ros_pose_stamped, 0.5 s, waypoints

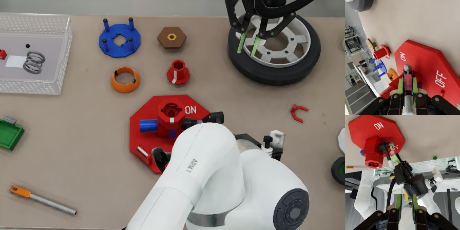R 459 -137 252, -68 24 -70, -33 -94 0, 17. L 366 -59 82, 68 31 -66, -69 -3 -72, 13. Camera -13 -8 861, 47 2 -88, 2 -100 -1
right_pose: {position: {x: 0.4591, y: -0.1368, z: 0.2516}, orientation: {x: -0.909, y: 0.153, z: 0.383, w: 0.066}}
right_gripper: {position: 0.0173}
left_pose: {position: {x: 0.3658, y: -0.0588, z: 0.0824}, orientation: {x: -0.697, y: 0.588, z: -0.175, w: 0.371}}
left_gripper: {position: 0.0129}

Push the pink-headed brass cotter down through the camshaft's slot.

right_pose: {position: {x: 0.4590, y: -0.1369, z: 0.2516}, orientation: {x: -0.909, y: 0.153, z: 0.383, w: 0.066}}
right_gripper: {position: 0.0176}
left_pose: {position: {x: 0.3787, y: -0.0581, z: 0.0705}, orientation: {x: -0.696, y: 0.588, z: -0.176, w: 0.372}}
left_gripper: {position: 0.0000}
